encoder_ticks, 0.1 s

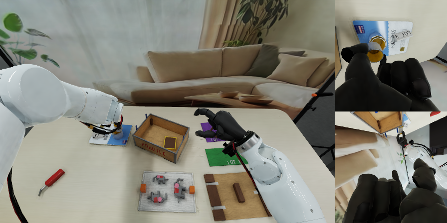R joints -95 -62 88 -103 -39 -37 -3, 448 -118 284, 8 97 -25, -90 -4 -43, 54, tips -20 -119 200, -16 -184 196, -20 -127 109, -5 -129 101, 11 -125 93. L joints -10 -84 79 -62 -64 22 -1, 597 264 100, -11 -13 -99, 74 66 -17, 34, tips -27 112 192, -28 157 186, -33 122 110, -15 126 104, -3 128 97. Camera 82 -11 704, 72 1 -70, 0 -100 -1
968,1337,3047,873,1608,1627,2017,54,-20,-119,200,-16,-184,196,-20,-127,109,-5,-129,101,11,-125,93,1929,1096,2948,1347,1325,2295,2039,34,-27,112,192,-28,157,186,-33,122,110,-15,126,104,-3,128,97

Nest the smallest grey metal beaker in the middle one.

968,1337,3047,873,1608,1627,2017,57,-20,-119,200,-16,-183,196,-20,-127,109,-5,-129,101,11,-125,92,1939,1113,2961,1357,1339,2268,2045,19,-27,112,192,-29,158,187,-33,122,110,-15,126,104,-3,128,97
